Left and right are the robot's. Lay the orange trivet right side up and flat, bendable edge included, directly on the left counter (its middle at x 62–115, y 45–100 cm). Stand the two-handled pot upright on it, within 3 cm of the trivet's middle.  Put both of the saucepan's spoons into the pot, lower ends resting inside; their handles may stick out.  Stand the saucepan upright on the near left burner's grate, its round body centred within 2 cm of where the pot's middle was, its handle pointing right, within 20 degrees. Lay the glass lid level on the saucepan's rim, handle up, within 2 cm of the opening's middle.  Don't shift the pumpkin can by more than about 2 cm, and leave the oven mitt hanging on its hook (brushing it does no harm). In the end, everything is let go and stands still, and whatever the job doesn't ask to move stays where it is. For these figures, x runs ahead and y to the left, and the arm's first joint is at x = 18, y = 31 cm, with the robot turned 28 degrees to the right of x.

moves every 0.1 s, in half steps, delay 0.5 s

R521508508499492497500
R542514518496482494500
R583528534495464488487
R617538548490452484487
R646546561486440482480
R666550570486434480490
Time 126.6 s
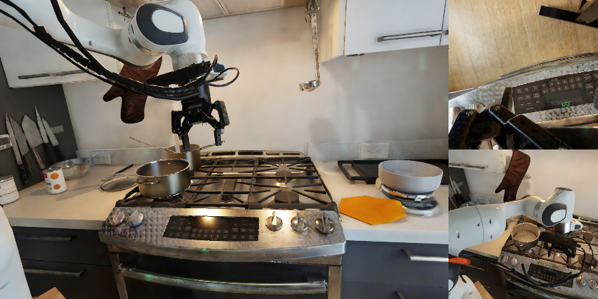C515 R483538391506597477410515540087e387468332

R677550575486430480481
R681550575484428479490
R681548575484428479481
R681546575483428476490
R683544576483428476482
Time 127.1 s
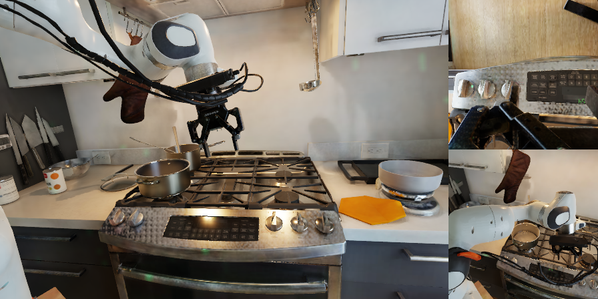C515 R501545399522595477404525513065e393469339

R684544575483428476491
R687544574483428476483
R688544574483428476490
R690546575484428474482
R690548580485428475490
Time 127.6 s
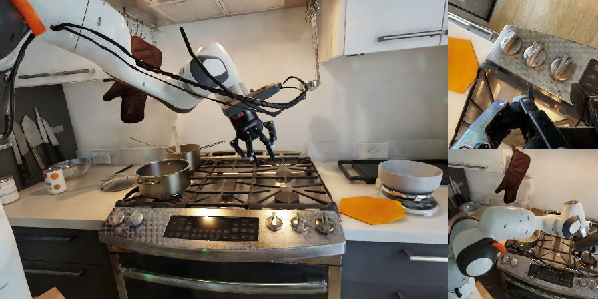C515 R531556412543589484413537468043e409473353

R688550585487428476492
R687550587487428476500
R674558590489430477484
R664566589492432476484
R639580588494438477484
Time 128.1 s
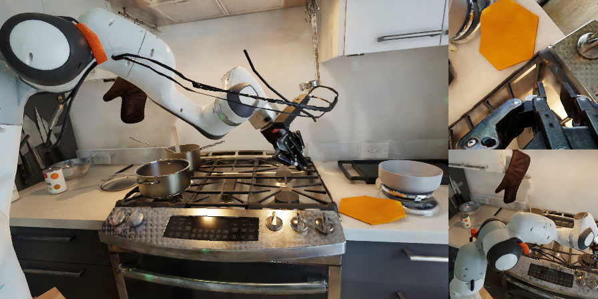C515 R562566424559580499442542430015e427485364

R621588586497444479492
R602590579499450479500
R589588573501456480500
R569572550503470484500
R555556529506484487500
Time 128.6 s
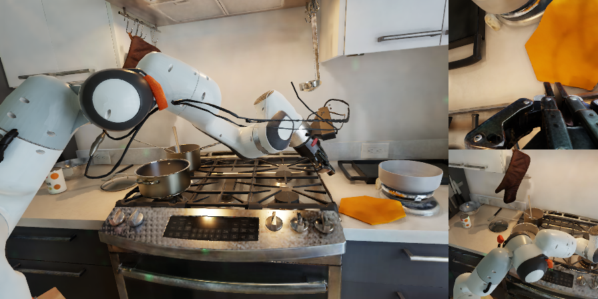C515 R588579438564574519484538409000e448507368

R540528513506494492500
R529502510505498494500
R521486508505498494500
R513482509504498495500
R509486509
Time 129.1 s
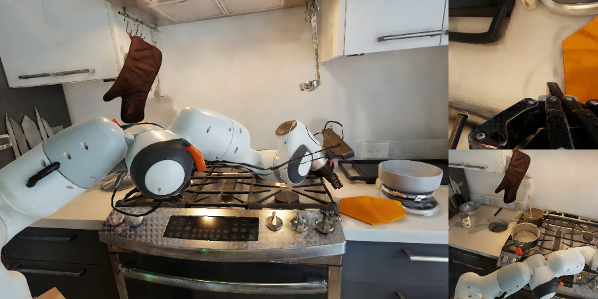C515 R599598448562571533510534407000e460532368

R505490507
R504496506
R503500504
hold
hold
